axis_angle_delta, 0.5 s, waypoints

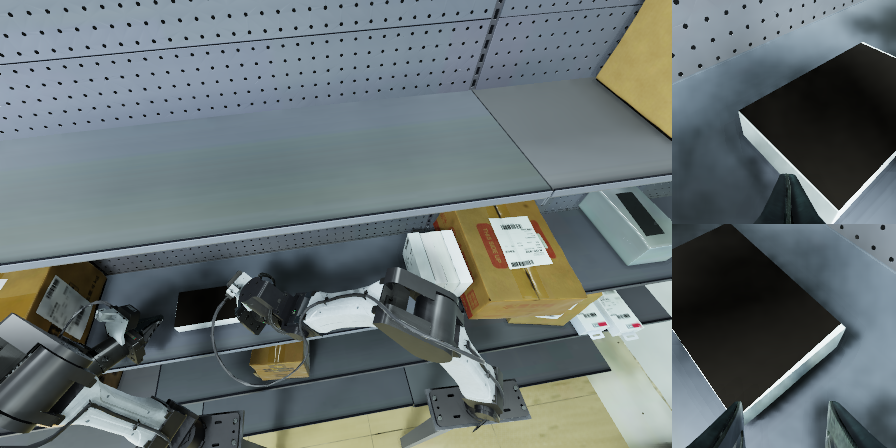R 262 205 69, 47 66 -58, 81 -58 0, 39. L 246 416 65, 75 -54 -39, -59 -81 0, 0. Camera -96 -7 807, 62 -4 -78, -10 -99 -2

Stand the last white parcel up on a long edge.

right position: 0.0 -0.2 -2.2; rotation: -0.90 0.43 -0.08 0.3; gripper: 0.0
left position: 0.1 -0.1 -2.2
